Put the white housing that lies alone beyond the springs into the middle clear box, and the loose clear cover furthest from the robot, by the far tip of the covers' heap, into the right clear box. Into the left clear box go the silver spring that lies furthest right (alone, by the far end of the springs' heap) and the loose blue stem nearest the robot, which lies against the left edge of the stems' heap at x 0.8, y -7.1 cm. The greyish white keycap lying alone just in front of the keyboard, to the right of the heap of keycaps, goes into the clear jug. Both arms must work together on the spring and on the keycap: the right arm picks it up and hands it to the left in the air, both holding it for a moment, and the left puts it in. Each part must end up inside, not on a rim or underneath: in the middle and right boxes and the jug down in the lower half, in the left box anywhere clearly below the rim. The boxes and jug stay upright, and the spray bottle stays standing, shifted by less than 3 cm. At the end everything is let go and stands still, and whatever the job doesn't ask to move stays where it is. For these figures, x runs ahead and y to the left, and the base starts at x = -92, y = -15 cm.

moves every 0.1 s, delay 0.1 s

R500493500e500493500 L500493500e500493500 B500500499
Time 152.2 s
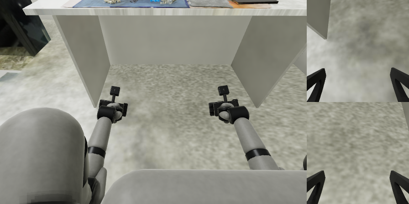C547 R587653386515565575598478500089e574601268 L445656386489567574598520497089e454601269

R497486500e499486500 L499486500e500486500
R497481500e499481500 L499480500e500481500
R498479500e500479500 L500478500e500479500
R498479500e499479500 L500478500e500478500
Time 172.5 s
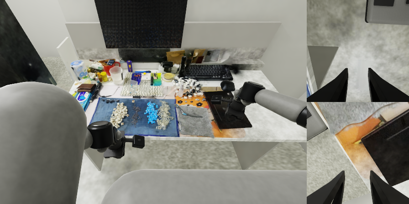C548 R594650361500600501548499588034e608563283 L467651319500600499504499400027e416555268

B519498500
B519498500
B519498500
B519498500
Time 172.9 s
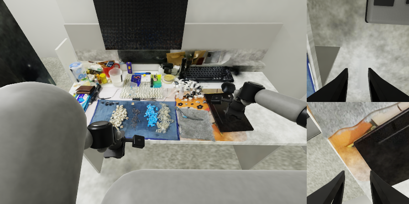C548 R590650359500600501547499588034e605562282 L463651316500600499505499400027e413555265

B519498500
B519498500
B520498500
B520498500
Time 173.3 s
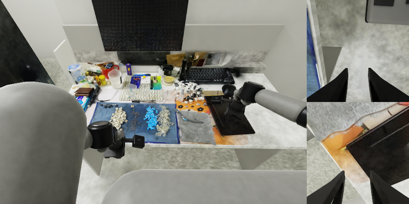C547 R590651359500600501547499588034e604563282 L463652316500600499505499400027e412556266

B520498499
B519498500
B519499500
B519499500
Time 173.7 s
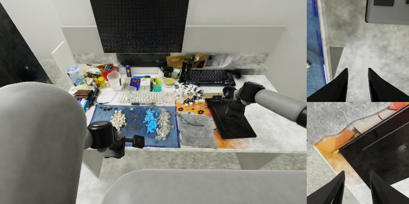C547 R587650362500600501548499588034e601563285 L460651320500600499505499400027e409555269

B519499500
B519498500
B519498500
B519498500
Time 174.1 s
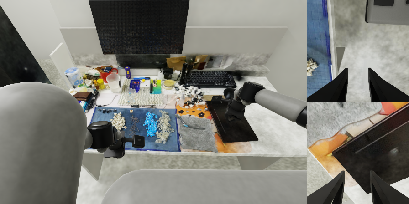C546 R595650363500600501548499588034e610563286 L468651320500600499505499400027e418555270

B519498500
B519498500
B520498500
B520498500
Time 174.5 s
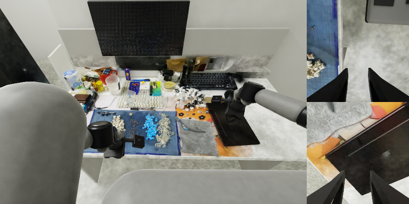C547 R589649356500600501548499588034e603561279 L462650314500600499505499400027e411554264

B520498500
B519498500
B519499500
B519499500
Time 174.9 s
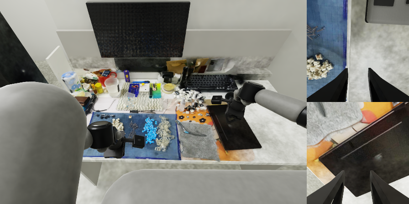C547 R591648360500600501548499588034e605561283 L464649317500600499505499400027e414553267

B519499500
B519498500
B519498500
B519498500
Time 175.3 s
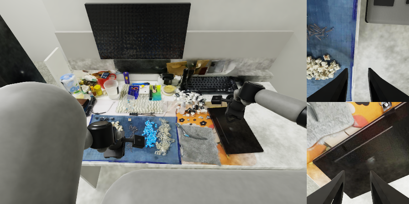C548 R592652358500600501548499588034e606564281 L465652315500600499505499400027e415556265

B519498500
B519498500
B519498500
B520498500
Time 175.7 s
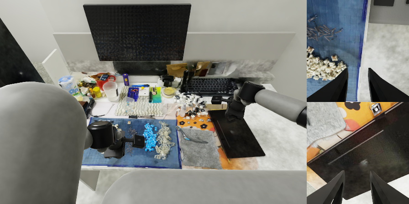C548 R592653361500600501547499588034e607565284 L465654317500600499506499400027e415557266

B520498500
B520498500
B519499500
B519499500
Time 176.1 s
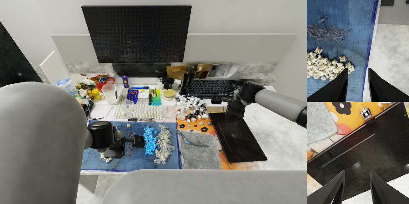C547 R591650362500600501547499588034e606563285 L465651318500600499506499400027e414555267

B519499500
B519498500
B519498500
B519498500
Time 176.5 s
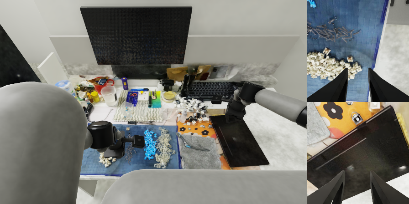C548 R592650360500600501548499588034e606562283 L465651318500600499505499400027e415554267

B519498500
B519498500
B519498500
B519498500
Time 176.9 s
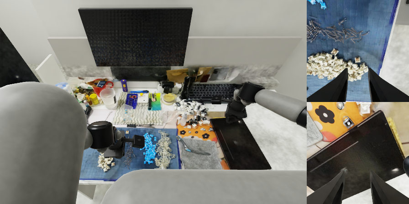C547 R593651361500600501547499588034e608563284 L466651316500600499506499400027e416555265

B519498500
B519498500
B520498500
B520499500
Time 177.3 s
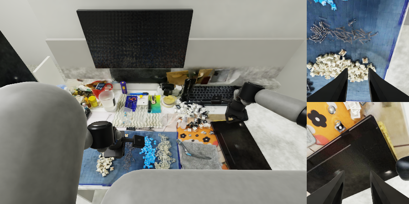C548 R594654359500600501547499588034e608567283 L467655316500600499506499400027e417559265

B520499500
B519499500
B519498500
B519498500
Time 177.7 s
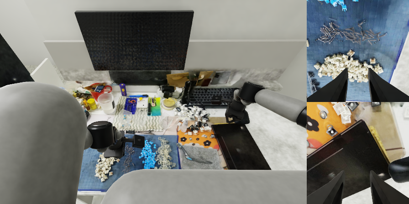C548 R591655361500600501547499588034e606567284 L465656318500600499506499400027e414560267

B519498500
B519498500
B519498500
B519498500
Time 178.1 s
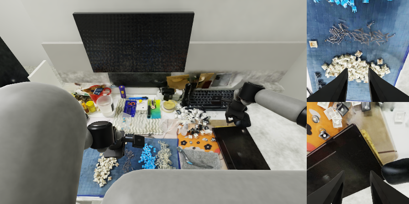C547 R592656361500600501547499588034e607569284 L465657317500600499506499400027e415561266

B519498500
B519498500
B519498500
B520498500
